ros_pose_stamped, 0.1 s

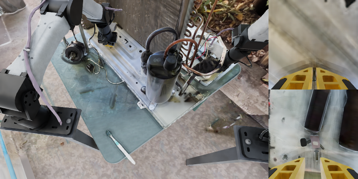R 410 -279 35, 19 26 -95, 79 -62 -1, 18. L 521 269 28, 20 2 -98, -2 -100 -3, 3. Camera -89 7 722, 44 12 -89, 13 -99 -7
right_pose: {position: {x: 0.4098, y: -0.2794, z: 0.0350}, orientation: {x: -0.888, y: -0.430, z: -0.145, w: 0.077}}
right_gripper: {position: 0.0181}
left_pose: {position: {x: 0.5214, y: 0.2690, z: 0.0280}, orientation: {x: -0.995, y: 0.009, z: -0.100, w: 0.013}}
left_gripper: {position: 0.0033}

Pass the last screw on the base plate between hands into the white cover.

right_pose: {position: {x: 0.4099, y: -0.2794, z: 0.0351}, orientation: {x: -0.888, y: -0.430, z: -0.146, w: 0.077}}
right_gripper: {position: 0.0189}
left_pose: {position: {x: 0.5004, y: 0.2730, z: 0.0262}, orientation: {x: -0.998, y: 0.006, z: -0.065, w: 0.021}}
left_gripper: {position: 0.0011}
